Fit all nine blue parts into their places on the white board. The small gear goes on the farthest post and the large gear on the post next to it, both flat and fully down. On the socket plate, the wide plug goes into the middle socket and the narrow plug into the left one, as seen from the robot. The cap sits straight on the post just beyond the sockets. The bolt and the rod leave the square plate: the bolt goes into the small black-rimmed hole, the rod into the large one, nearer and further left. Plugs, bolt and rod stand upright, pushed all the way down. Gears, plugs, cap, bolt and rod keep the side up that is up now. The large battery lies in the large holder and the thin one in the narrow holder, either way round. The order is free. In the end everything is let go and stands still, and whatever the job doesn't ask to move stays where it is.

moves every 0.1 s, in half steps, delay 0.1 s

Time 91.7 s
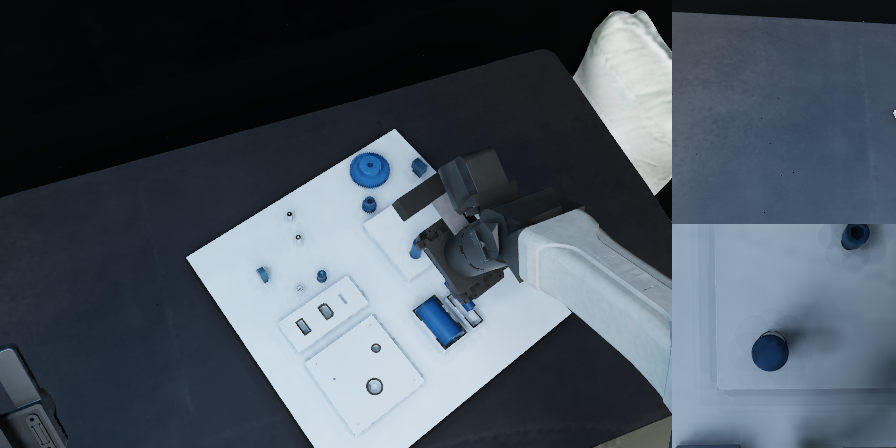C563 R543683316483595527581498558011 L426639270474569567593499537074

R509514471502498508490
R511514472499498506490
R513512471
R513512473495500502490
R513512473495500502490
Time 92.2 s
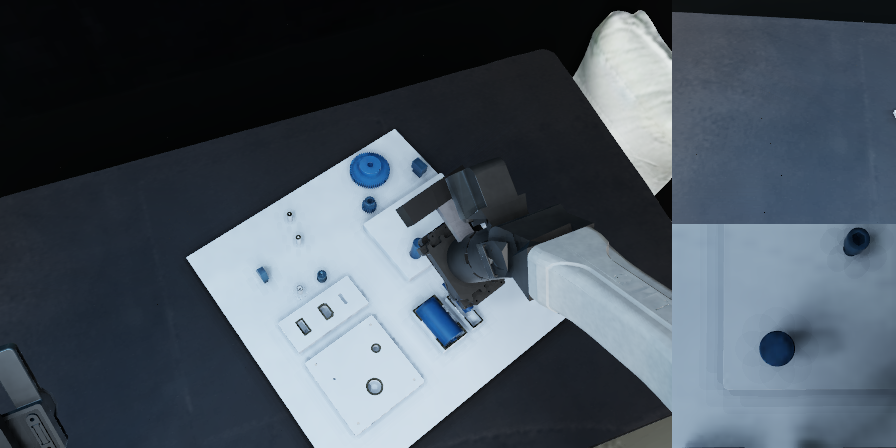C563 R543683315480593530581499558011 L426639270474569567593499537074

R513510473493500501490
R511510476493500501490
R509510480494500499490
R510510481494500499490
R510510481494500499490
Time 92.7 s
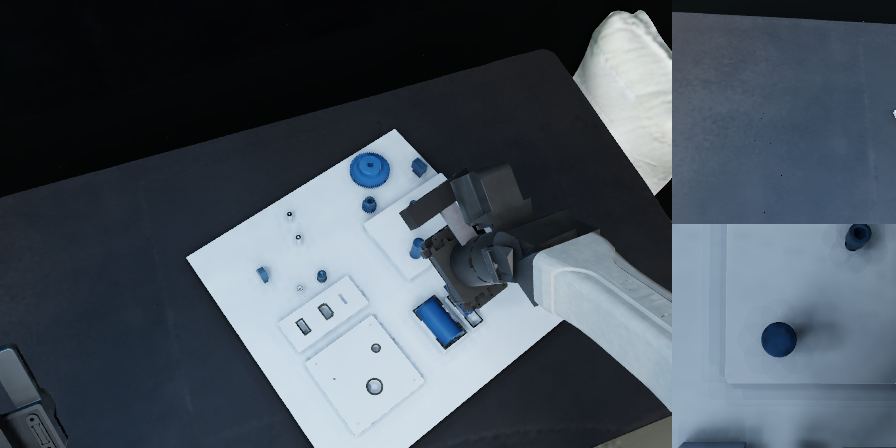C563 R543683315478592531581500559011 L426639270474569567593499537074

R509508484495500497490
R509508484493502496490
R508508486493502496490
R508508486493502496490
R508508486495502497490
R508508486495502497490
R508508486493502496490
R508508486493502496490
R508508486495502497490
R508508486495502497490
R508508486493502496490
R502502492493502496490
R498494499493502496490
R498490499493502496490
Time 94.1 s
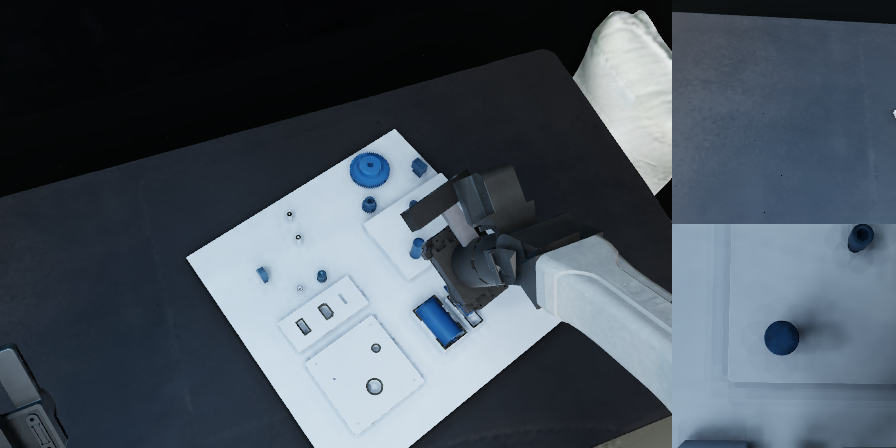C563 R543683314477593530580501560011 L426639270474569567593499537074

R496488503495502497490
R486478526507502504490
R484472530508502502490
R484464530508502502490
R484458530508502502490
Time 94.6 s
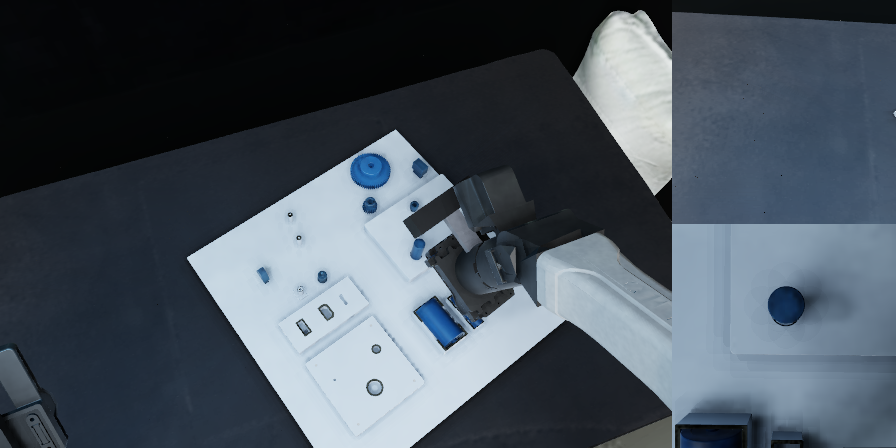C563 R545682310480595524581502559011 L426639270474569567593499537074

R487462527506500501490
R485462537511500501490
R484462542511500501490
R485464540512500499490
R485468540510498499490
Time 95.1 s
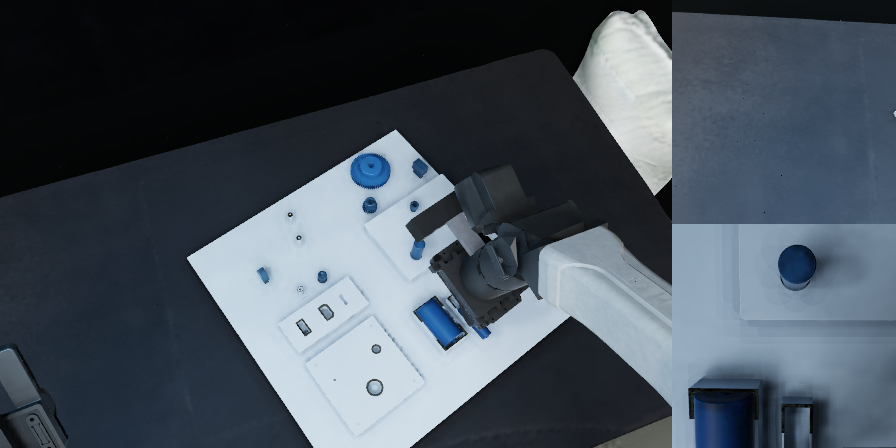C563 R547681305484597516581504558011 L426639270474569567593499537074

R488470539508498498490
R488472539508498498490
R488474539509498496490
R485482544511498497490
R481490551513498500490
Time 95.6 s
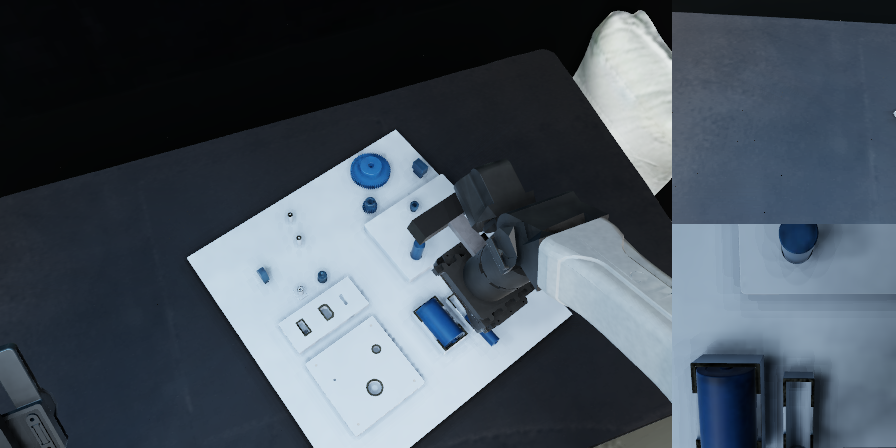C563 R549679303488599510582504558011 L426639270474569567593499537074

R480490550515500501490
R479492552517498502490
R479496552519500503490
R479496548516498504490
R481494540512498502490
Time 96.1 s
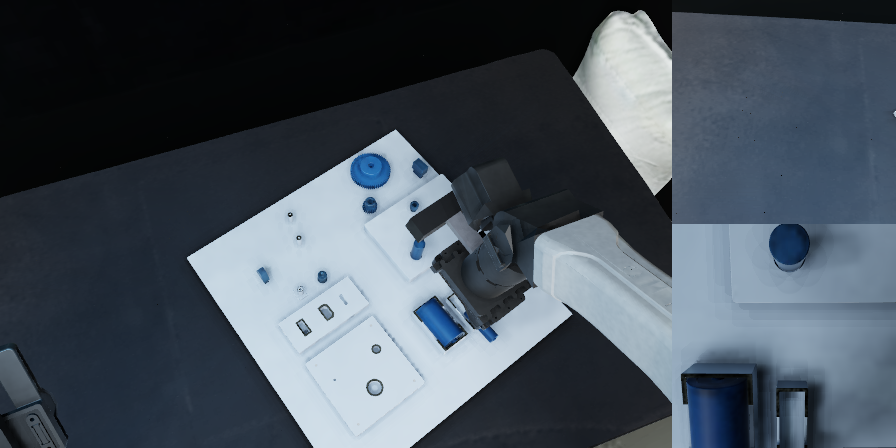C563 R548680305488598512582503558011 L426639270474569567593499537074

R483494536511498501490
R483494536511498501490
R483492536512498502490
R483492536512498502490
R485490533511498501490
R486488526508500502490
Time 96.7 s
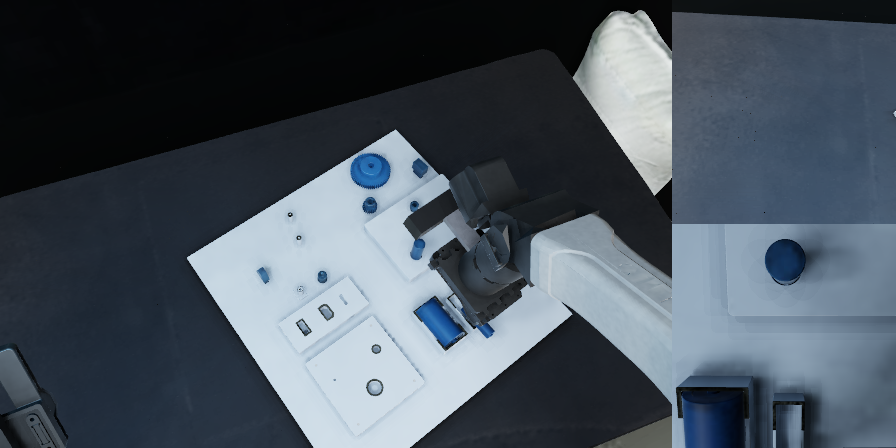C563 R547681307488598514581502558011 L426639270474569567593499537074

R489490521508500502490
R494494511
R498498504
hold
hold
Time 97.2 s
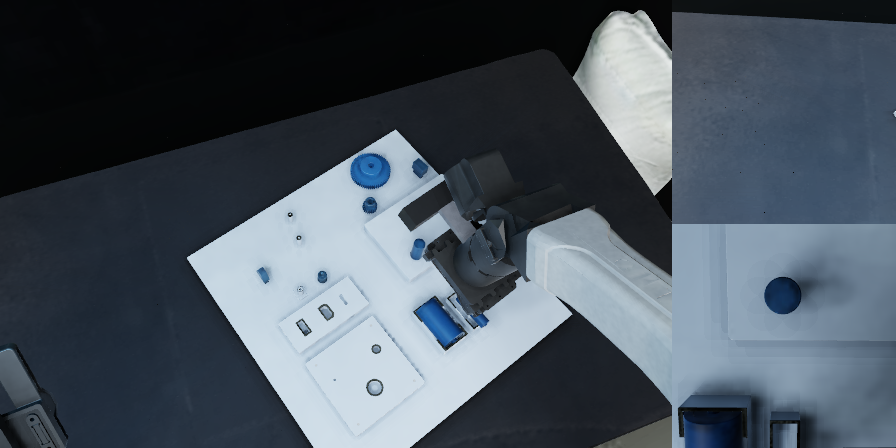C563 R546680310487598517581501558011 L426639270474569567593499537074

R498502504
R496504507
R497510505
R498514504
R498516499
R500518496
R502518492
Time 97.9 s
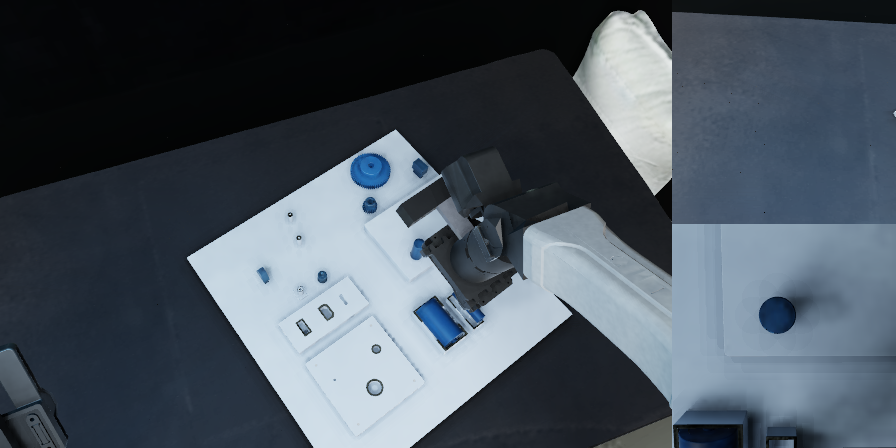C563 R545681312486597519581500558011 L426639270474569567593499537074

R504516488
R504516488494500499490
R504518488494500499490
R504518488
R504516488
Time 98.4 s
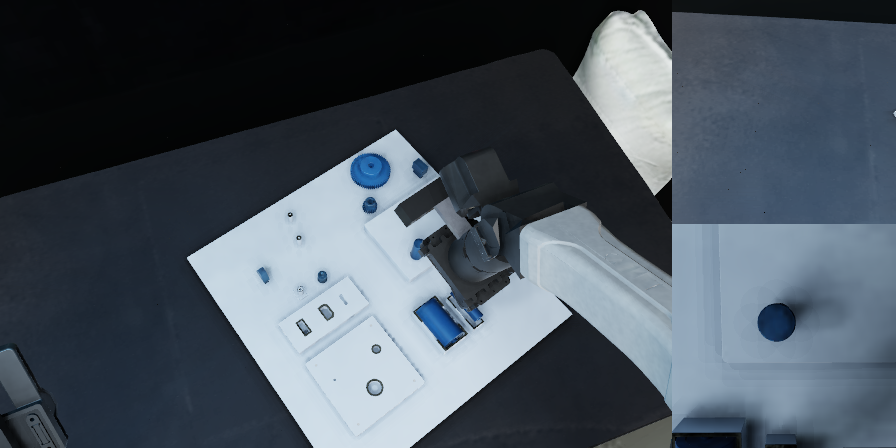C563 R545682312486597519581500558011 L426639270474569567593499537074

R502516488
R503518486
R503518486
R504516484494500499490
R505516482494500499490
